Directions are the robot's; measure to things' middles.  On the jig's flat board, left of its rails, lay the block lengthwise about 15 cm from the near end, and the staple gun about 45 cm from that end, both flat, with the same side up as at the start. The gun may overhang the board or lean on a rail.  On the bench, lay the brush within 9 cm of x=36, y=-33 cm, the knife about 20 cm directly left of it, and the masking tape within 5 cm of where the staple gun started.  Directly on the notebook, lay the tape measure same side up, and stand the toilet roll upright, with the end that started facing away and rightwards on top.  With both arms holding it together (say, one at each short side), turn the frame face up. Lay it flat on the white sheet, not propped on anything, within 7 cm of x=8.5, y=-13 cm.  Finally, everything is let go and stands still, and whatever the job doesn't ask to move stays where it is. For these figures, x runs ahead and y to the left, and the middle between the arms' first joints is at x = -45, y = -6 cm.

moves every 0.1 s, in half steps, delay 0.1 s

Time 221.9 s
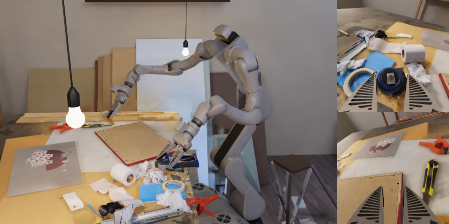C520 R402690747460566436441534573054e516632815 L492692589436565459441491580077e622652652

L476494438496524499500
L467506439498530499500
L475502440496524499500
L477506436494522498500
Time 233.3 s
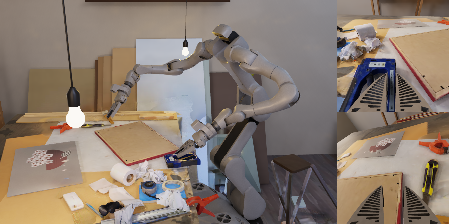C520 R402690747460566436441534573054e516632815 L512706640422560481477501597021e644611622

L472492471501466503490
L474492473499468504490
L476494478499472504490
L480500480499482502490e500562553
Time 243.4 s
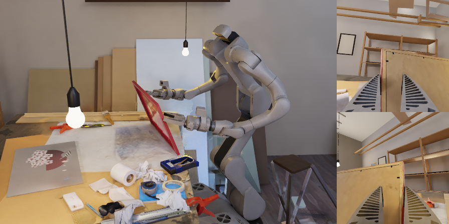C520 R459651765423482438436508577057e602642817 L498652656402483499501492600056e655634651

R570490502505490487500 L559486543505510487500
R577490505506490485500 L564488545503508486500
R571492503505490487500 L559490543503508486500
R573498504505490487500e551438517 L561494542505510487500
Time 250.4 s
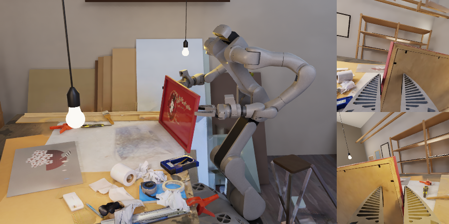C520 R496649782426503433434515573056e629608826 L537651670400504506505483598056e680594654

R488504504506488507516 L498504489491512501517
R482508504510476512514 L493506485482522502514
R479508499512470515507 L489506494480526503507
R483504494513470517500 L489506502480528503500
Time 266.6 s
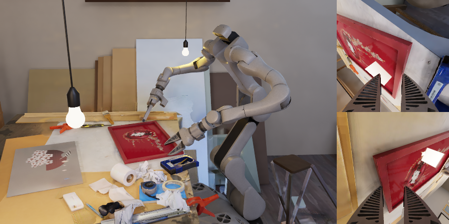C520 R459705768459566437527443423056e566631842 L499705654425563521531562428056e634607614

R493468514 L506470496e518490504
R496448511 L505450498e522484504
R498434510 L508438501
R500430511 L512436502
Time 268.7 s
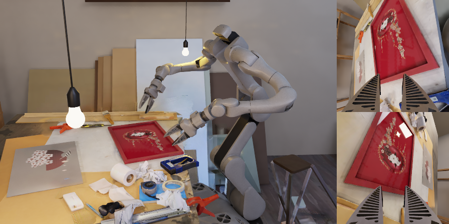C520 R457687770458567438438430466059e571631843 L501688651427565521567574505059e647613623

R503508499457576431500 L506482443520472492473
R503506499456578428500e507528475 L506486443522472493488e512500509
R499504497458574434500e493530472 L506486443522472493500e509500505
R501504498475546457500 L506498462511484493500
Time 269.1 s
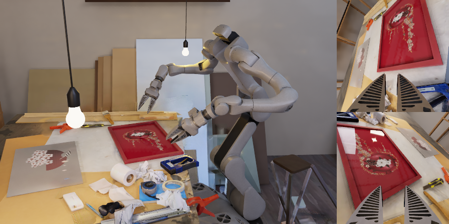C520 R457688770459569440409469527059e574636838 L502684640426566517567568529030e650614626

R475492504490530486500 L506498462510482495500
R451482505496532499500 L506492449517476494500
R445480503498534499500 L505490440521472495500
R446484502498534499500 L504492437521470495500
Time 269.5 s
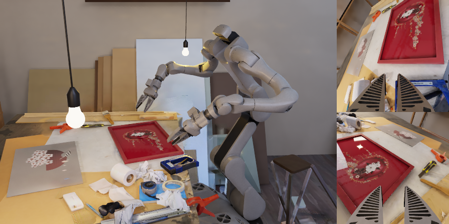C520 R451686772452569446417483553059e572640834 L503683632427567514565561546030e651615627

R444486503496534500500 L506498436521470495500
R446488502495532502500 L506498436521470495500
R446490502495532502500 L506500436521470495500
R444492503494534504500 L504500437521472495500
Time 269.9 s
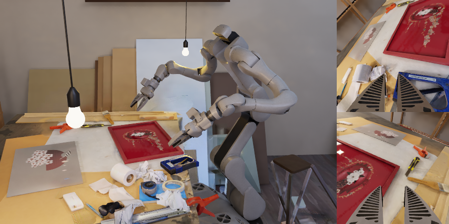C520 R438684773438567459434484573059e568648824 L505682619428568509554548569030e650619629

R441496504493534506500 L506502438521472495500
R443498505492532505500 L506504436520470497500
R443502505492532505500 L506506436520470497500
R442508506492534505500 L506508436520470497500e488510498
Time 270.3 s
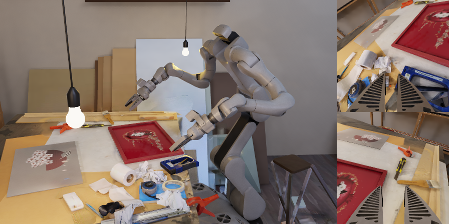C520 R428683775429563470451485586059e565654812 L506683609428570506542536583030e649622630

R445512505491534507500 L506510438520470497500
R445514503491532507500 L507512434520470499500
R444516501488530509500 L505512434520470499500
R442516502488530510500 L505516436520468499500
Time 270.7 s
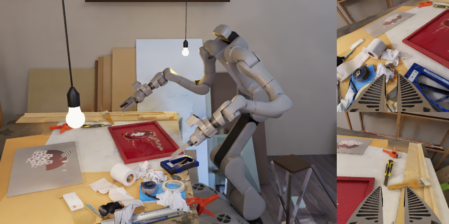C520 R415687778419557487476489596059e563659793 L508686597429571502523520595030e646625630

R447520500490528509500 L505516440518470498500
R455520496493524508500 L503516450517476500500
R463514495493518508500 L503512458513480500500
R481506495496508505500e497498480 L501506473506488500500
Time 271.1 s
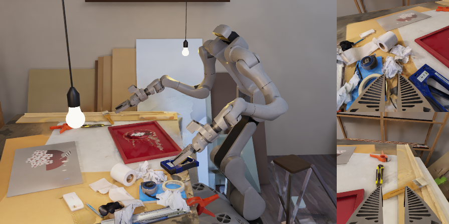C520 R407690779415552497492493599059e561659780 L508688589430571499508510599030e642628630

R484506496497508503500 L502504477506490500500
R481508495496508505500 L503508475506490500500
R482510491496508505500 L503508475506490500500
R485508494497506503500 L503506480504490500500
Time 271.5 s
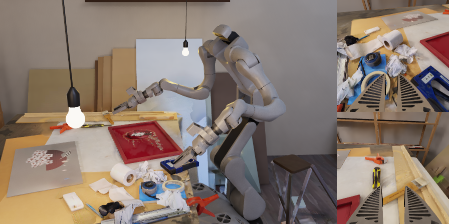C520 R403692780413550502499496600059e561659776 L509690585430571498502505600030e640630630

R488504493499504504500 L502504482504492500500
R488502498499504504500 L502504484504494501500
R490502498499506502500 L502504484502494501500
R488502498 L501504485502494501500
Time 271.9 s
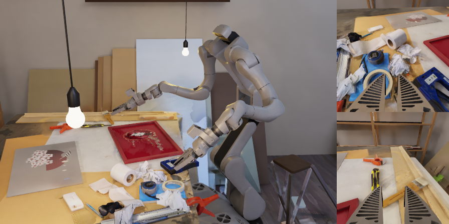C520 R401694780412548504503497600059e560658773 L509691582430571496497502600030e639631630

R489502496499504502500 L504504484504494500500
R492500497 L502504488
R497498497 L501500492
R496496499 L501500496
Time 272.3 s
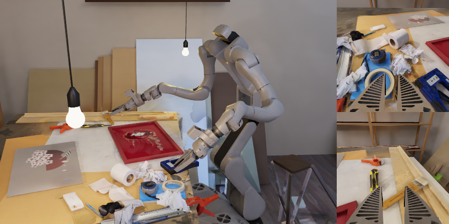C520 R400694780412548506506499600059e559658771 L509691581430571496495500600030e639631630

R496498499 L501502496
L501500496
hold
hold
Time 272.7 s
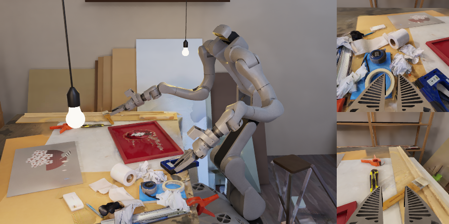C520 R399694780412547506506498600059e559658770 L509691580430571496494500600030e639631630

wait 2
R497504503500512500500
R493508508500526500500
R490510503497530501500
R489510500497530501500
R487512500497530501500e473484464
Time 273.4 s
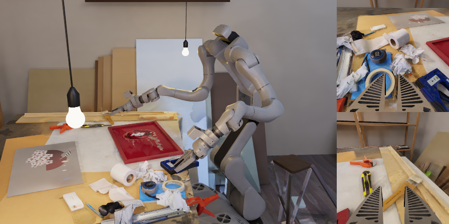C520 R398696783415547524526497596059e556655761 L509691580430571496494500600030e638631630

R486510497497528501500e467486475
R487510506498528499500
R486510503497530501500
R486516503497530501500
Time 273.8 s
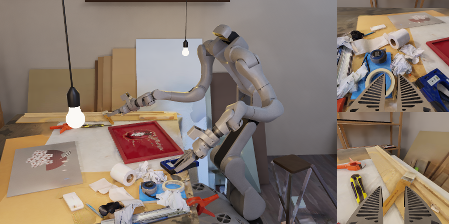C520 R396698784421547540544497590059e550651755 L509691580430571496494500600030e638631630

R486524508498528499500e442476485
R485530505498516499500e453488506
R484532509
R491530507
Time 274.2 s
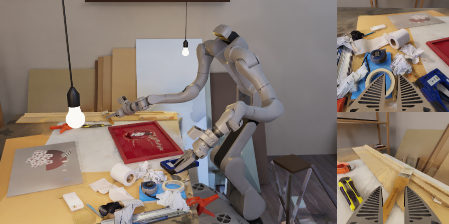C520 R394703785428547551557497582059e541647751 L509691580430571496494500600030e638631630

R494524504
R498514506497502501460
R500508506497502501460
R500506506498502499460
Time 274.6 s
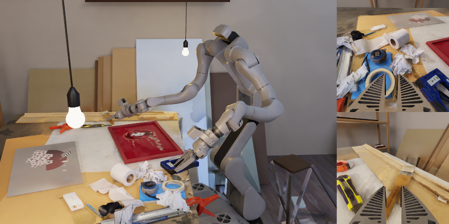C520 R393706785428546551557498582028e539647752 L509691580430571496494500600030e638631630

R502510505499502497484
R505512504499502497495
R504510506
R504510506
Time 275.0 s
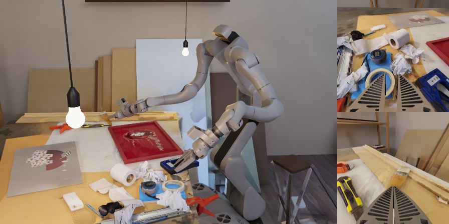C520 R392706785428546552557498582000e538646752 L509691580430571496494500600030e638631630

R504510506
R505494504
R505478504
R503450503e512508507
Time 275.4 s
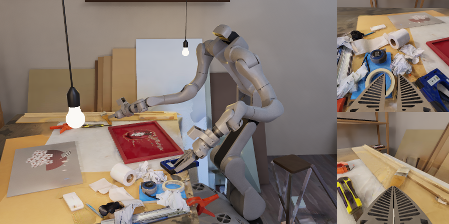C520 R392704786428546552558498582000e538646752 L509691580430571496494500600030e638631630

R504432501e513508505
R501452503
R503488499
R504506495
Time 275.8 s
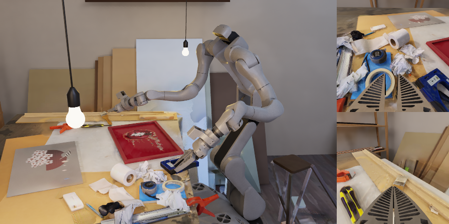C520 R393694787428546552558498581000e540647752 L509691580430571496494500600030e638631630

R502504494
R502504494
R502504494
R501502496
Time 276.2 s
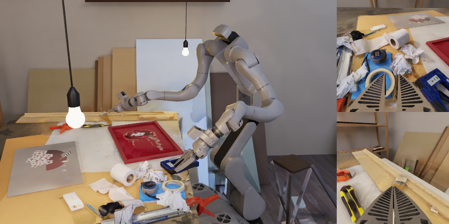C520 R393694786428546552558498581000e540647752 L509691580430571496494500600030e638631630

hold
hold
hold
R496502499494508493540
R493504495490514488540
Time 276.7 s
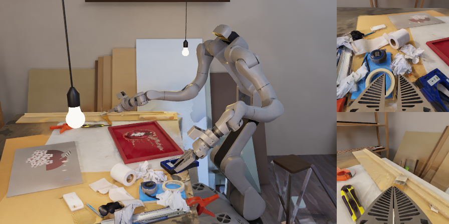C520 R393695786431549553559498580013e538646751 L509691580430571496494500600030e638631630

R487498495491514490539
R486496493491514490517
R487498495489518490507
R484494492489516490500
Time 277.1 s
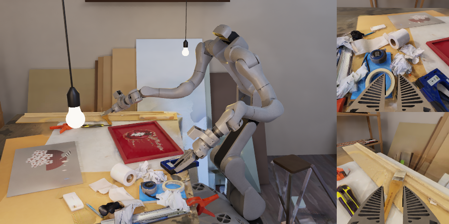C520 R392697786440557556567497574050e530640747 L509691580430571496494500600030e638631630

R486492493491508495500
R491490497
hold
R500500504
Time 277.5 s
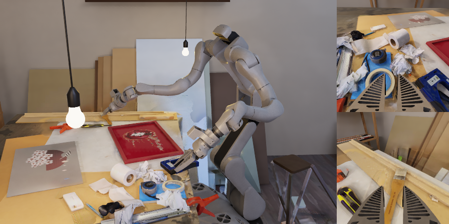C520 R390696784445561556570498571050e524634745 L509691580430571496494500600030e638631630

R500500504
R500500504
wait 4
R494528504
R488558509
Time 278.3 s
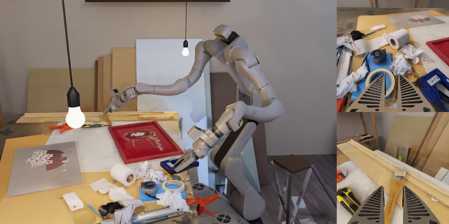C520 R390697785445562556570498571050e523634745 L509691580430571496494500600030e638631630

R490554511
R492538510
R493524506
R494518504
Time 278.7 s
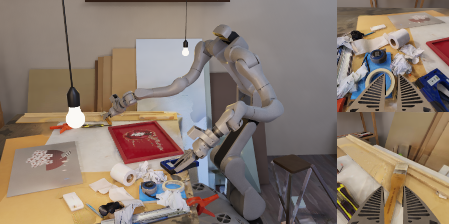C520 R389706786445562556570498571050e520633747 L509691580430571496494500600030e638631630

R495508502501498503460
R497500503501498503460
R499498504502500501469e500496496
R499500502502500501474e498494495
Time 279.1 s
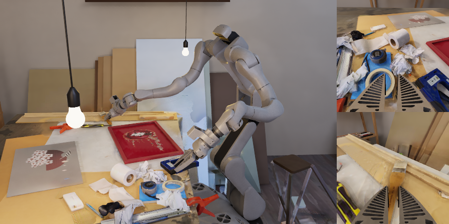C520 R389708787445562556570498571026e519633748 L509691580430571496494500600030e638631630

R499500497500500500474
R499500497500500500474
R498484499
R498468499
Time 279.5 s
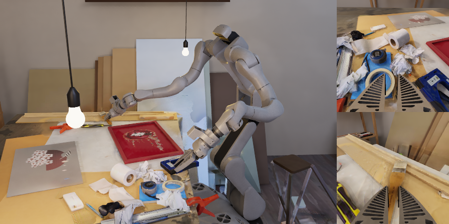C520 R388707787445562556570498571026e520632747 L509691580430571496494500600030e638631630

R500442500
R503424499
R501450498
R501486498
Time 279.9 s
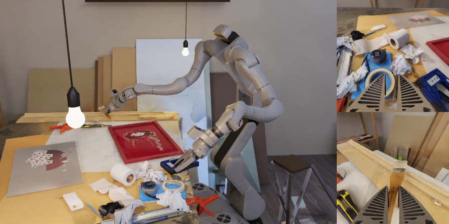C520 R388695787445561556570499571026e521632745 L509691580430571496494500600030e638631630

R503502497
hold
hold
hold
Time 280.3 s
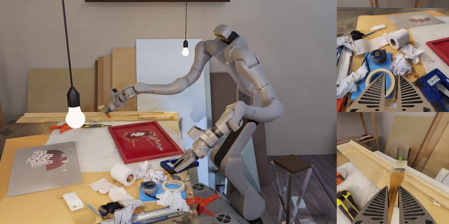C520 R388695786445562556570498571026e522633745 L509691580430571496494500600030e638631630

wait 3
R495500473501486498490
R489504443499474497490
R492506446499478497490
R493508444499478497490
